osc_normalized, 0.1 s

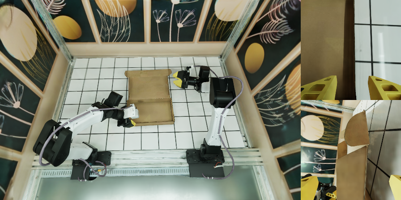R 467 -174 95, 27 96 -12, 16 -16 -97, 88. L 191 82 87, 1 -67 -75, -100 -4 2, 36. Camera -165 5 951, 49 -2 -87, -2 -100 1

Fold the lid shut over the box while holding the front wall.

[0.001, 0.045, 0.001, 0.000, 0.000, 0.000, -0.90, -0.001, -0.015, -0.045, 0.000, 0.000, 0.000, 0.21]
